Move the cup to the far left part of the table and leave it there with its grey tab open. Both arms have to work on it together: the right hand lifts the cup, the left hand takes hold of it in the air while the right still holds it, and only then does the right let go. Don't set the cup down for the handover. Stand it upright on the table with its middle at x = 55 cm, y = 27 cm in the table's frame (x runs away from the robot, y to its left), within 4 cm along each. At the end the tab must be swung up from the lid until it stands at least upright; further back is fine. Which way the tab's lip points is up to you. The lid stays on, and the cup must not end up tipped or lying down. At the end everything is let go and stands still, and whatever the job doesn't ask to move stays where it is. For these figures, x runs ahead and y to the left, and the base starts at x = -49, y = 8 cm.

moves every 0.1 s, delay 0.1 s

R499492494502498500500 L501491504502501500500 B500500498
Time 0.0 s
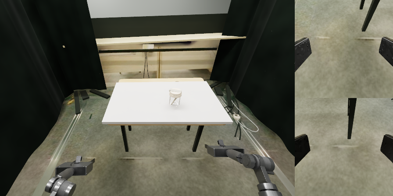C535 R606701392498569572600502501094e612657255 L397713375500569573600499500094e392659238 E500536

R494482489503495501500 L498483506504501500500
R493473482505493502500 L499467513508502499500
R493468478506492503500 L501454519511503499500
R492462472507490503500 L501446522513503499500
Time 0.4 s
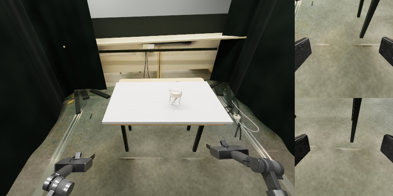C535 R604691385490563577599504510094e619656247 L398699381503561579600499497094e389659239 E500536

R491455468509488503500 L501442523513504499500
R491454467509487503500 L501441523513504499500
R491454466509487503500 L501441524514504499500
R491453466509487503500 L502441524514504499500
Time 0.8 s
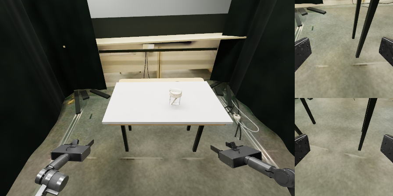C535 R600671371473552581596505529094e634652232 L400674391509543590600498490094e384658244 E500536

R491454466508488503500 L502441524513504499500
R491453466508488503500 L507441523509507500500
R491453466509487503500 L510442523505510501500
R491455467509487504500 L516444522498516502500e428462557
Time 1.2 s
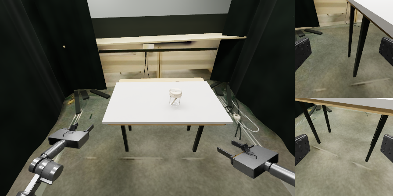C535 R597648355454538580587503549094e651642219 L406646402523531592597500476094e367648260 E500536

R491456467508488504500 L522447520493520504500e416440571
R493463472506491503500 L519454516491518505500
R494471478505492502500 L516462514490516504500
R494478483504493502500 L511473510493511503500
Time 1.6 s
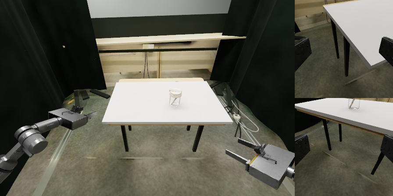C535 R594635345443529577580500560094e660634211 L415629408542543580588501453094e346631280 E500536

R496481486503495502500 L505481507496507502500
R497489492502497501500 L502492503498503500500
R498497498 L497497502
L497501501
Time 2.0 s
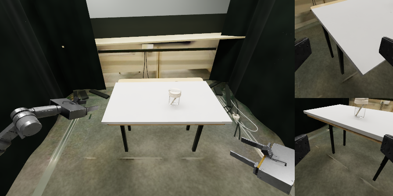C535 R594630342439526575577499563094e662631209 L417624410546546576585501447094e340620289 E500536

L497501500
R498500500 L497501500
L497501500
L499501500
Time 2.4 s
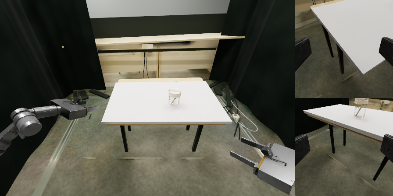C535 R594630341439526575577499563094e662631209 L416625409546546576585501448094e340620289 E500536

hold
B505502500
B509504500
B514506501
B517507500
B518507500
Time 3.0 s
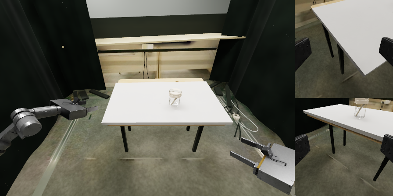C535 R594630341439526575577499563094e662631209 L416625409546546576585501448094e340620289 E500536

B518507500
B518507500
B517508500
B517508500
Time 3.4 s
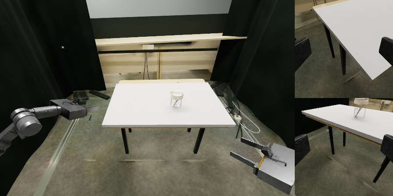C535 R594630341439526575577499563094e662631209 L416625409546546576585501448094e340620289 E500536

B517508500
B518507500
B518507500
B518507500
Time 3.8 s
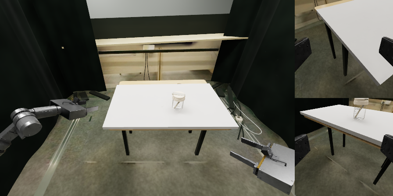C535 R594630341439526575577499563094e662631209 L416625409546546576585501448094e340620289 E500536

B518508500
B518508500
B518508500
B518508500
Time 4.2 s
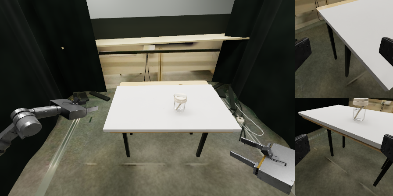C535 R594630341439526575577499563094e662631209 L416625409546546576585501448094e340620289 E500536

B518507500
B518507500
B518507500
B518508500
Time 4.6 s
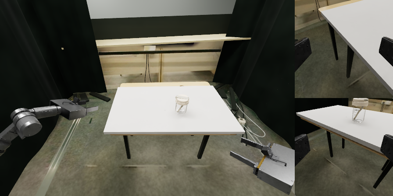C535 R594630341439526575577499563094e662631209 L416625409546546576585501448094e340620289 E500536

B518508500
B518508500
B517508500
B517507500
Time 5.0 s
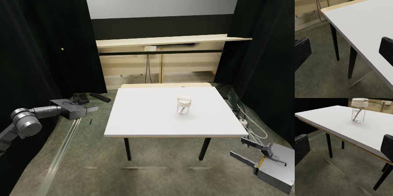C535 R594630341439526575577499563094e662631209 L416625409546546576585501448094e340620289 E500536

B517507500
B518507500
B518508500
B518508500
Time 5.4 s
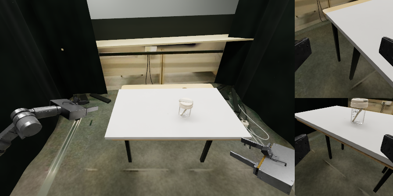C535 R594630341439526575577499563094e662631209 L416625409546546576585501448094e340620289 E500536

B518508500
B518508500
B518507500
B518507500
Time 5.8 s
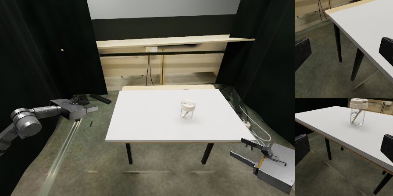C535 R594630341439526575577499563094e662631209 L416625409546546576585501448094e340620289 E500536

B518507500
B518508500
B518508500
B518508500
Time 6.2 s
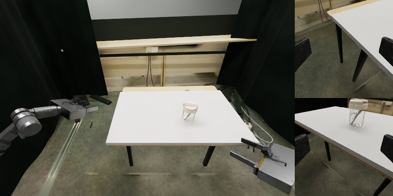C535 R594630341439526575577499563094e662631209 L416625409546546576585501448094e340620289 E500536

B518508500
B517507500
B517507500
B517507501
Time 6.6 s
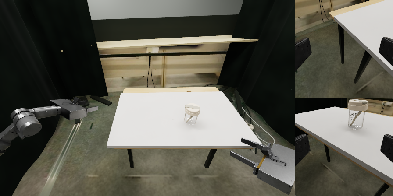C535 R594630341439526575577499563094e662631209 L416625409546546576585501448094e340620289 E500536

B518508500
B518508500
B518508500
B518508500
